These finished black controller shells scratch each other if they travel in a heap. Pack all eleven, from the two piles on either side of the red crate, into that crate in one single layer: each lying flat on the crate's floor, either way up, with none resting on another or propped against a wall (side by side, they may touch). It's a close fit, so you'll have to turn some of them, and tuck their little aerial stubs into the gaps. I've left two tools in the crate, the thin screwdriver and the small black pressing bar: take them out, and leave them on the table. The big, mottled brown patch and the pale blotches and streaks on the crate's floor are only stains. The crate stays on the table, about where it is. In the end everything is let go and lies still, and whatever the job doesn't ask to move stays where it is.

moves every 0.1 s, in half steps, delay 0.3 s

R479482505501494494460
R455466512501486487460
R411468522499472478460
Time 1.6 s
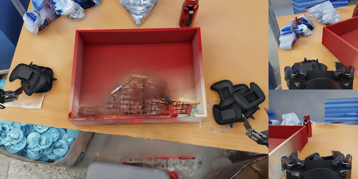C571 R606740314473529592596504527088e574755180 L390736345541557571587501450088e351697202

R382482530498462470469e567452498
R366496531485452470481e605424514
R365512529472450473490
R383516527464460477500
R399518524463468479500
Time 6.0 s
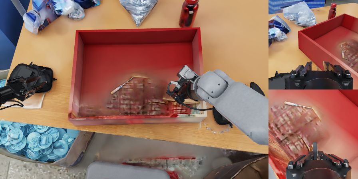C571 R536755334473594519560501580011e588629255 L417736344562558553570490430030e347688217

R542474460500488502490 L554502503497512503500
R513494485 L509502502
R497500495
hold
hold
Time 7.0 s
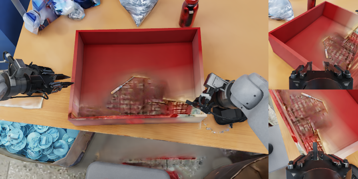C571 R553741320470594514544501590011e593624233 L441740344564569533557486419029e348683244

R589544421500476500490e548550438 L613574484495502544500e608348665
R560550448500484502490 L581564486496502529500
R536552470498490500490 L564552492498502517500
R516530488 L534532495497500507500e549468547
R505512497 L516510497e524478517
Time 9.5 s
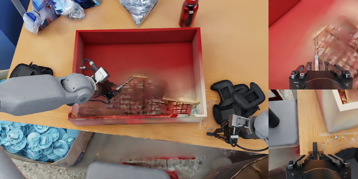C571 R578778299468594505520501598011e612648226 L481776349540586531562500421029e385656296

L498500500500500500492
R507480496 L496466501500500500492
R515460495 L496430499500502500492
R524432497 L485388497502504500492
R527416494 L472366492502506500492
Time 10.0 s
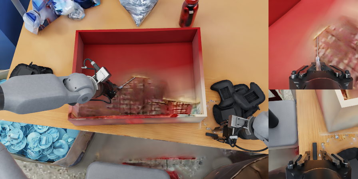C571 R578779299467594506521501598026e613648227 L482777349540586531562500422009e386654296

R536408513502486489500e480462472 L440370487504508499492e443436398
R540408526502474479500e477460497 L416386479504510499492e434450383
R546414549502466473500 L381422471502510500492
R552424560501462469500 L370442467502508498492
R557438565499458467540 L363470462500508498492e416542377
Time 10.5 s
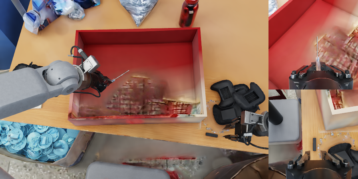C571 R584761299471596503514501599026e609640221 L473750347541586529558500418009e376644280

R558444569499458467540 L367482461500510498492e433546381
R559450573499460467540 L361500463500508500492
R559454575499460467530 L362508467500506498492
R557464572500466473518e477496554 L366518466500506498492e486508407
R553472566499472478508e485504546 L365524470502506498492e514450425
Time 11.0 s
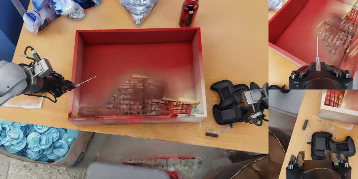C571 R598744314498600498478502598061e599630234 L440740337544586525548501412009e357649250

R541490548499482486500 L357536466500506502492
R528500537500488490500 L362546467498504502492
R516504517501496496500 L398548473
R503500505 L427546483498500500492
L467526491
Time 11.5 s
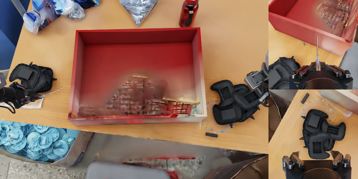C571 R610737329518598500455509589084e594629246 L407746329547586521540501409009e353650231

L487510497
hold
hold
R498528500 L502528498
R498556500 L502556498
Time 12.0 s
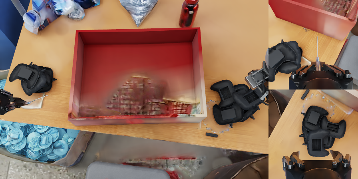C571 R611737331520598500454509588084e594630248 L394753326547586521540500408009e354650230

R496590493498498500500 L503590495
R498604490 L503606495
R501592487 L503596493
R506570490e519536514 L501576496
R507546496e518528506 L498550500
R505536497 L500538500e497516513
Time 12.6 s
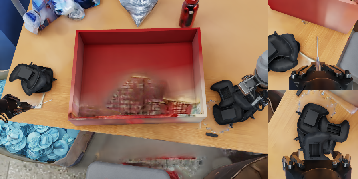C571 R611754332520598502453508588084e596634252 L395770326547586521540501408009e351657234

R502518502502498500460 L500520500500500500516e500504510
R502510500500498500460 L500510500500500500516
R500504498500500500470 L500502502500500500513
R499504496500500500477
R496470499500502500477 L487474495
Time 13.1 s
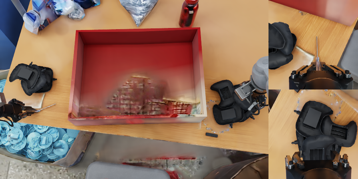C571 R613763331520598502453508588071e598640254 L395781325547586520540500408015e349663237

R489438498500502500477 L473450488
R444424508506508501490 L451418484
R398430510511514502490 L444400477
R365446509511516504490 L443390502502512510500
R362458505511520504490e481476496 L451390527504526518500
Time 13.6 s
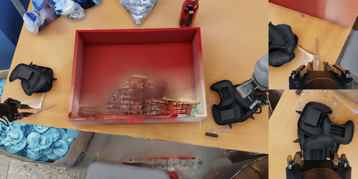C571 R611756331520598502456507589068e597637252 L392774324548586520539499408023e351657236

R362470504507522505490e478484511 L469408574507544523540e500504549
R358474504504524507490 L475428604506554529540e498522595
R358480506499524506490 L487452619506558529540
R360486506497524505490 L490462623506560529532
R366500505494520501490 L492476623504554528520
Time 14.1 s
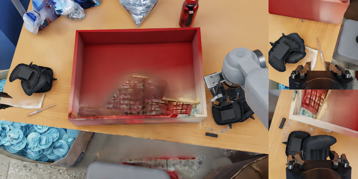C571 R579743334517598508475497597068e591629251 L380750329539592510516504401043e356647238

R373508507494518501490 L491486621502550528510e594460647
R409526505494512501490 L491504590500534520500e578480612
R442536506496508501490 L492512567501522514500
R476526503 L493512532500510508500
R490508502e487498507 L499504513
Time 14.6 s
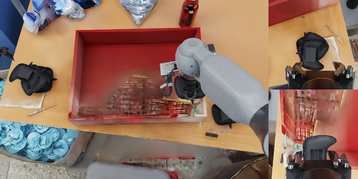C571 R545742335515599501494499600068e577626264 L378742357519598500467506406084e368643270

Re492494500
hold
hold
hold
hold
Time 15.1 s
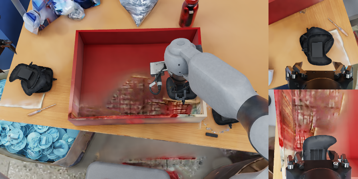C571 R540746336515599499497501600068e572628270 L377744363514599499460504408084e374644279

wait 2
R504530499 L506522499500498492500
R508558498502498500490 L511544495499498484500
R514596491 L514566491495498479500
R514616489500496500490e495540542 L517574492495498479500
R510606488e484534540 L515564495497498488500
R503582487 L509550494
R499556494 L509534496
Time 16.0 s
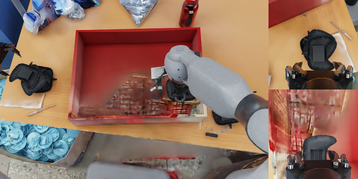C571 R542759337514599503496498600068e573632274 L380752363524597498461507408084e372648280

R501542494 L511530494e490520502
R502520498500500498514e482502512 L507518496498500498460e489518498
R502508498500500498508e477492507 L507508496499500496460
R502504500500500500506 L502502498500500498470
L500502498500500500476
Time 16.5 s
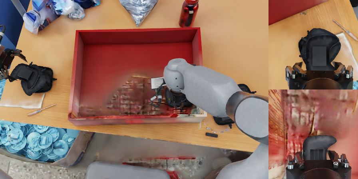C571 R542775336515599502495499600068e571639281 L382762363527596497462508408080e371653283

R496472499 L503468497500498500476
R493442497 L508436498500496500476
R499402494499498496500 L559422499500486500490
R509382486498498492500 L605430493498476502490
R536382478501498487500 L640442486497472503490
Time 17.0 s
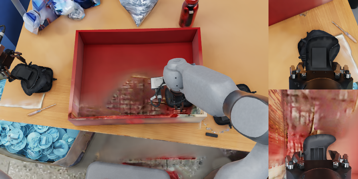C571 R543772336515599502495499600075e569636279 L382760362527596497463507407069e371653282

R560394466501498485500 L642452485497468505490
R585418451501498484510 L643466481495466505490
R601436447501498484510 L646472483495466505490
R611466437499498484507 L646480483495466505490
R616484440499498486500 L644484483497466505490e552470521
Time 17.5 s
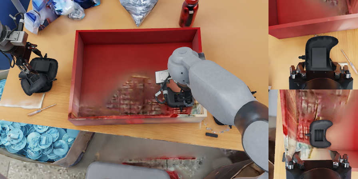C571 R551745331524597503493499600076e568621264 L409745361524597502491504401069e376641278

R610514443497498488500 L639498482497470505490e560476530
R604534451500498490500 L637510482497476503490
R572548462498500492500 L597530485497484503490
R542550477e507512515 L563540488497490503490e555490529
R516532490 L525530491496494501490e540488514
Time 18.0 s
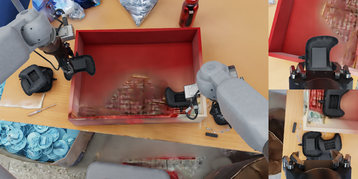C571 R580740319537593504491499600084e574615248 L444741359519598507523502403069e389632282

R506512490 L505512495
R497502497 L494502499
R497502497
R497502497
R497502497
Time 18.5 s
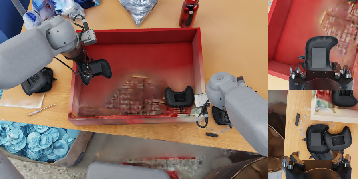C571 R588747316540592504492500600084e577616249 L456746357518598506530500405069e398630287

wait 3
R511526504 L496530501500500502490
R522550507502498502500 L492558500499500504490
R536580504503498505500 L490598492493498506490e537520539
R541592508504498509500 L490618492493498508490e551526548
R533580503 L487606495495500507490
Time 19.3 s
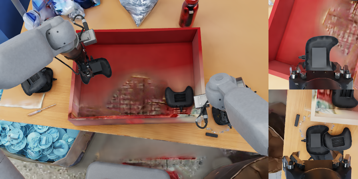C571 R588750316539592504490499600084e578618250 L455749358517598507530502405069e399631289

R527560502 L493586495
R518542506 L498556500e534514523
R517534502 L500542498e543500517
R511518504500500498460 L495520503501500504514
R508508500500500498460 L494510501500498502508
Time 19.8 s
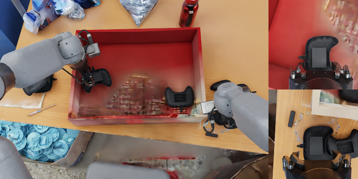C571 R595768317535594507489497599084e585627257 L454772357514599504531499405069e405638297

R505500503500500500469 L500502500500500500506
R503500503502500500476 Le515494501
R498466500502502500476 L495474497e517476486
R491434498500502500476 L489444498
R482394500 L488404501502506502500
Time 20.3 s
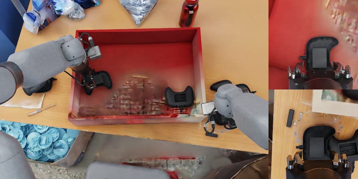C571 R597771318535593507489497599069e586629258 L454776357514599504531500405076e410637299

R477372499 L483384498503514503500
R471362508501500504490 L465376499506534507500
R467364515501500506490 L449382499508550508500
R442402556501502516490e499494484 L421406497510556510500
R415440590501504524490e506518538 L403426495510560510500
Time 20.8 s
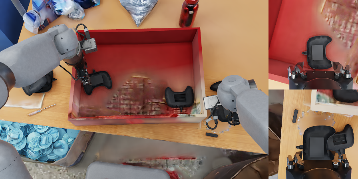C571 R593750316534594505490498599069e582620248 L450757356512599503522501402076e410627290

R404484605499508531490 L389460487506562511509
R405502609497508533490 L387478490508562510509
R409520608497506533490 L381500487506562511507e419514458
R409526610497506533490 L381510487506562509500e411524460
R412534603496506529490 L389524487506554507500
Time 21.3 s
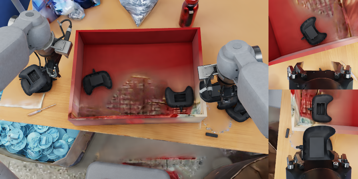C571 R573733332515599503493498600069e580620251 L428738356505600507467509406081e402619276

R420540601497506525490e485576591 L393532487506548507500
R441540576500506518490e491564570 L422536488503534503500
R459540554501504514490 L447538491500520502500e446538487
R481520527499502506490 L476522495500510502500e466526493
R494506511 L497510495
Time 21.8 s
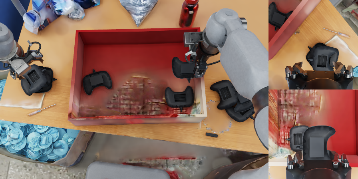C571 R551742357490599499498501600069e576634273 L399742355501599512425509435085e384624267

R501496504 L503500497
hold
hold
hold
R502528500 L504524501
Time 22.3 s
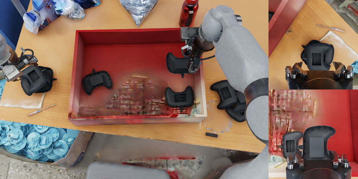C571 R547746362485599499499501600069e575641279 L394746354501599513421508440085e378629266

R506556501502498500490 L507546505502500502500
R510594498500496498490 L509572504
R513614493 L511584504500498502500
R509604494 L507574503
R505580497 L504558501e491532526
R502552502 L501540504e490526519
R504538501e508526508 L499532504
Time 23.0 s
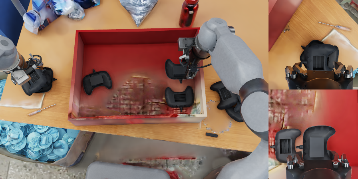C571 R549764361486599499498501600069e576647283 L395759356499599515421508439085e378633272

R505518503502498500514e509516502 L497518507500500500460
R501506504502500500508 L497508505500500500460
R502500502500500500506 L499502504502500500469
R500500502 L499500504502500500476
R505466503 L498478502500498500476
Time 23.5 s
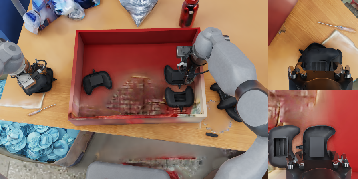C571 R549775361486599499497501600073e577654286 L396767356499599514421507440072e377637276

R511432502 L498454500500498500476
R517388504 L525432493499488496490
R521368502 L551422483497478495490
R523366501507490494500 L576428473495474495490
R525374501512482487500 L588434471494470493490
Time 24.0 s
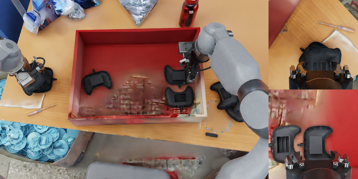C571 R550766361486599498497502600076e577649284 L396762356499599514422508437069e378635274

R535416480515464474500 L595446465494466491490e519474486
R543454464519448463500 L595450465494462491490e518478488
R542486450516438462509e518450433 L600456462492462492490
R542498448515436464509e528462430 L600458462492462492490
R538508449511436467507 L600464462492460492490
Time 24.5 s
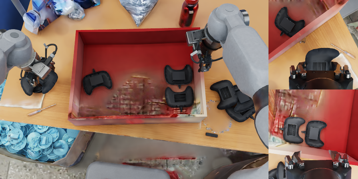C571 R558737360500600507477494597076e578634272 L416746348503600508445509417069e384626270

R536512447507434468500 L600468460492460492490
R536518449503434469500 L602478459494464491490e522488506
R536520451499434469500 L604486461494466493490e526488509
R537524453496434470500 L594508461494472493490
R539528455492436473500e549518452 L581528466495478495490
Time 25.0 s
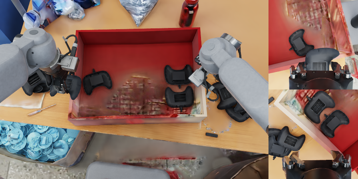C571 R570737351523594527425499567084e582625256 L442737338510599503481505402069e391621270

R539534455488438474500e550524458 L547542473495484497490e545488521
R539536461488440474500 L525546484496490499490e550482516
R536540466487444476500 L499530496498494502490
R536548470485450477500 L496512499
R529546481488462480500e492496510 Le537478490
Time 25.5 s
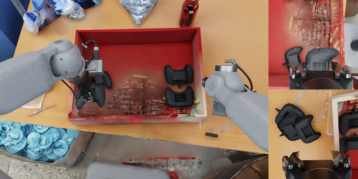C571 R580742341528588538404525513084e591626246 L462740331516599502503501400069e398619273

R520548489489472486500e473484526 Le546472486
R514526497494484491500 L492500502
R509512496
hold
hold
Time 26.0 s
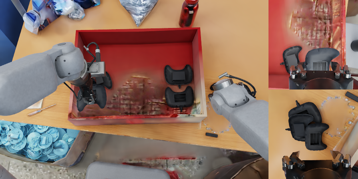C571 R587752337529587540412540475084e593628245 L461743331515599502505501400069e405615273

hold
hold
hold
hold
hold
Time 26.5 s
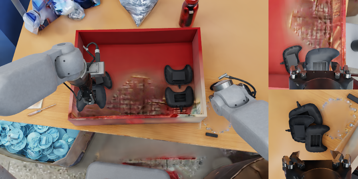C571 R588753337529587540413541474084e593628246 L461743331515599502505501400069e406615273

hold
R506516507 L497530497
R511532514502500502500 L494560493
R519556522503500503500 L492598481494500501490
R524570527503498503500e498530549 L492618481494498499490e518540566
R524570525e493528553 L492608483e521540561
R523560522 L493588487
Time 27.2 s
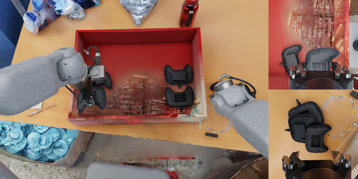C571 R589757339528587541412541474084e593630249 L461750331514599503505502400069e407617276

R514544519 L499562494
R510534516 L499550496
R505524515 L500538500
R505522511 L498532502
R502512508500500502460 L498520500500500502514
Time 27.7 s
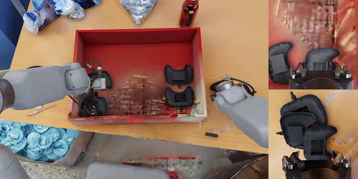C571 R594772345527587542412540474084e593637259 L460772328515599501506500400069e410626289

R501504504500500502460 L498510500500500502507
R500500502500500500469 L498504500498500500505
R500500500500500500476
R494470499500500500476 L497478503
R489440498500500500476 L492454502
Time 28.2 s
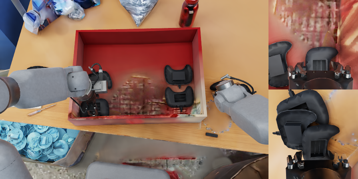C571 R595775347526587542412539474069e593639261 L460777329515599501505500400076e411628291

R479402498 L489420505
R476382493 L484400501
R472368496500494502490 L479388509502496502500
R472368496501490504490 L476386511501494504500
R443390492500476510490e462436428 L451406527499488506500
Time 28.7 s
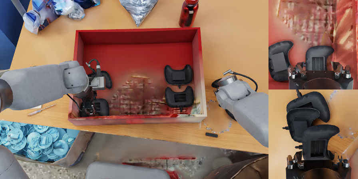C571 R593761346527587542412539474069e592633254 L458766328515599499505498400076e409623285

R409410487499460516490e461444435 L425424549500484508500
R389446477496448519490 L404454556498478511510
R378470477494444522490 L399470561496476511510e519494502
R368494476488440519490e493496506 L396486559494474511507e525502519
R366500478487436515490e481496533 L395492562497472513500
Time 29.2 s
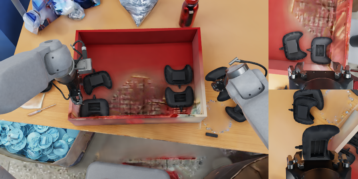C571 R578734344508589545417531454069e586619239 L446744333509600498514497401077e407614272

R371512481483436508490 L394502560497472513500
R375518480481438506490 L394508560494472511500
R371524481476438501490 L394514558496472509500
R376528484473442498490 L392518558498472509500e509536551
R379534488477448497490 L401522552497476507500e511538551
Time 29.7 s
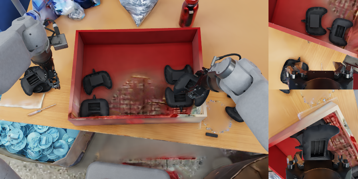C571 R544734337474593527452512413069e582618243 L422742347500600495536496407085e410617277

R387538488479454496490 L408526549498480509500
R418540489485466495490 L434526535499486504500
R442538496491476498490 L454528522498490502500
R475520499496490499490e500524529 L478518511
R490506500e511516512 L493508504e510506508
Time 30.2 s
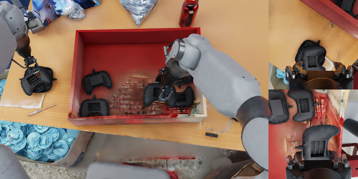C571 R515742332471595493497492400069e566622267 L399747359494600493554497416085e411625288

R497498503 Le509500502
hold
hold
hold
hold
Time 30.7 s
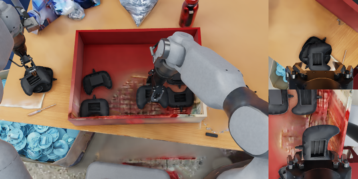C571 R510746332472595488504489401069e563626274 L394750361494599492557497418085e410629291

hold
R500528498 L488520490505500495500
R499558496 L473542481508498490500
R501596485500498502490 L466570464510496481500
R501616484e523560542 L465584463512496479500
R502606481e523562540 L481576469507496484500
R497582488 L501562484501498494500
R497554497 L510544498
